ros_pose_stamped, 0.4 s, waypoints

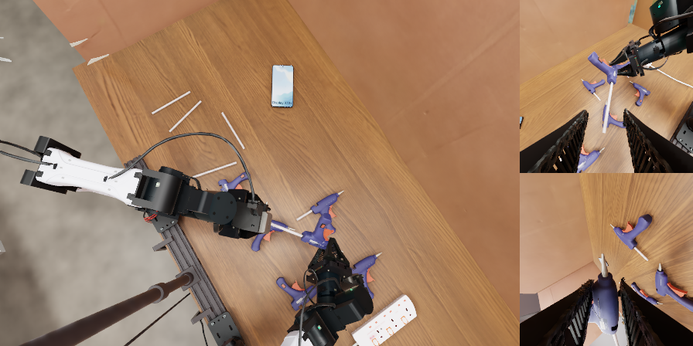R 365 -130 172, 54 65 -53, -62 -11 -78, 30. L 250 10 287, 58 -53 -62, -67 -74 0, 45. Camera 218 -18 999, 11 17 -98, 85 -52 1
right_pose: {position: {x: 0.3649, y: -0.1297, z: 0.1716}, orientation: {x: -0.743, y: 0.459, z: -0.069, w: 0.482}}
right_gripper: {position: 0.0305}
left_pose: {position: {x: 0.2498, y: 0.0104, z: 0.2874}, orientation: {x: 0.839, y: -0.326, z: 0.407, w: 0.157}}
left_gripper: {position: 0.0448}

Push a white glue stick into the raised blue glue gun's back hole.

right_pose: {position: {x: 0.3700, y: -0.1262, z: 0.1905}, orientation: {x: -0.744, y: 0.427, z: -0.063, w: 0.510}}
right_gripper: {position: 0.0000}
left_pose: {position: {x: 0.2446, y: 0.0044, z: 0.2687}, orientation: {x: 0.831, y: -0.369, z: 0.379, w: 0.170}}
left_gripper: {position: 0.0439}
